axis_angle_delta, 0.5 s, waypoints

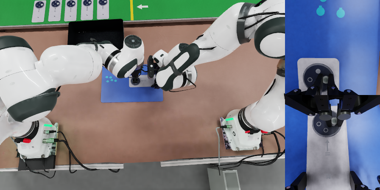R 258 -84 9, 1 35 -94, 100 -2 1, 73. L 273 16 22, -1 1 -100, 100 -1 -1, 12. Camera -158 -8 1029, 31 -1 -95, -4 -100 0

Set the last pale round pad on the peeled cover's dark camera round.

right position: -0.2 -0.3 -0.1; rotation: -0.73 0.61 0.30 0.4; gripper: 6.0
left position: 0.2 -0.1 -0.3; rotation: -0.43 -0.66 0.61 0.5; gripper: 0.1
